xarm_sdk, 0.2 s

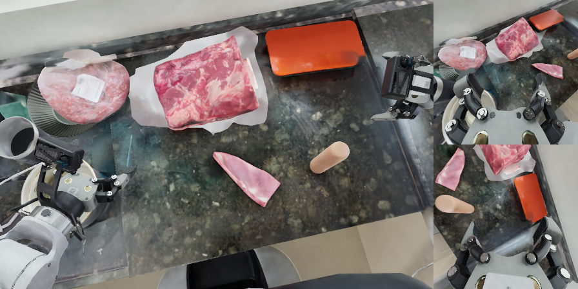R 433 -386 229, 44 50 -75, 88 -40 26, 120. L 401 181 228, 74 -50 -46, -54 -84 5, 109. Camera 212 1 845, 26 -6 -96, -21 -98 0
right.set_servo_cartesian([432.5, -386.2, 228.9, 160.9, -37.9, 77.8])
right.set_gripper_position(850)
left.set_servo_cartesian([400.7, 181.0, 228.3, 174.0, -62.4, -27.3])
left.set_gripper_position(774)

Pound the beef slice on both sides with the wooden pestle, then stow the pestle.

right.set_servo_cartesian([428.6, -391.1, 219.7, 162.8, -34.9, 77.6])
left.set_servo_cartesian([397.7, 175.2, 226.2, 174.0, -62.6, -28.0])
left.set_gripper_position(761)
